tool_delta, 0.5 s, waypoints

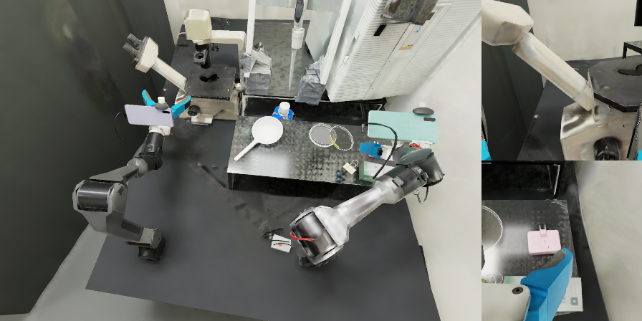R 465 671 420, 30 73 62, 95 -16 -27, 100. L -278 718 708, 2 3 100, 99 10 -3, 157. Camera 921, 1 87 49, 100 -1 0

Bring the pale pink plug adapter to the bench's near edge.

R492510496502498498499
